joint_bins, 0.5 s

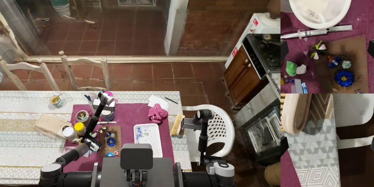R joints 123 -76 -87 -108 15 138 8, 404 -387 132, 5 -1 -100, -12 -99 0, 82. L joints -125 -99 122 -102 -5 134 -31, 523 256 196, 10 8 -99, -7 -99 -9, 77. Camera -85 -9 1349, 56 0 -83, 0 -100 0

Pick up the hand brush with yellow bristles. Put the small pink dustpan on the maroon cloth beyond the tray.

131 128 124 128 131 127 139 253 119 130 142 141 120 114 119 216
